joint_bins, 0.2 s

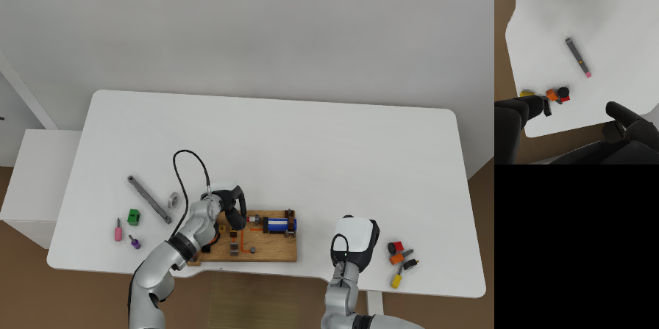R joints -30 -79 82 -47 -48 86 19, 311 -292 172, 30 -40 -86, 95 9 29, 66, tips -9 69 197, -14 154 200, -17 98 120, -37 101 116, -58 103 121. L joints -67 21 -70 38 -9 39 -32, 404 -23 82, -20 -41 -89, 98 -4 -20, 0, tips -6 97 190, -6 112 193, 5 92 124, 26 97 121, 46 101 126. Camera -3 -30 1193, 45 0 -89, 0 -100 0

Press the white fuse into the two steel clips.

128 128 128 128 128 128 128 190 128 128 128 128 128 128 128 128 128 128 128 128 128 128 128 127 128 128 129 128 128 128 0 128 128 128 128 128 128 128 128 128 128 128 128 128 128 128
